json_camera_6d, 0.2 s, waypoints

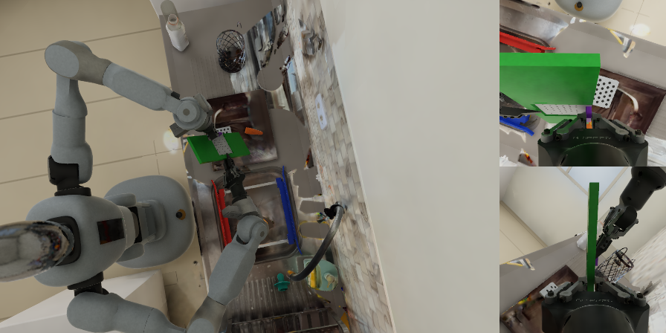R -87 -37 1255, -31 -87 39, 66 -49 -56, 12. L -125 -120 1262, 17 14 98, -48 -85 20, 9. Camera 1456, 1 -9 -100
{"right": {"position": [-0.087, -0.037, 1.255], "rotation": [-0.680, -0.082, -0.729, 0.662, -0.495, -0.562], "gripper": 0.012}, "left": {"position": [-0.125, -0.120, 1.262], "rotation": [-0.861, 0.502, 0.077, -0.479, -0.854, 0.204], "gripper": 0.009}}

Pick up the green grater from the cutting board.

{"right": {"position": [-0.087, -0.038, 1.255], "rotation": [-0.680, -0.084, -0.728, 0.662, -0.496, -0.561], "gripper": 0.000}, "left": {"position": [-0.125, -0.120, 1.262], "rotation": [-0.861, 0.503, 0.080, -0.480, -0.853, 0.203], "gripper": 0.000}}
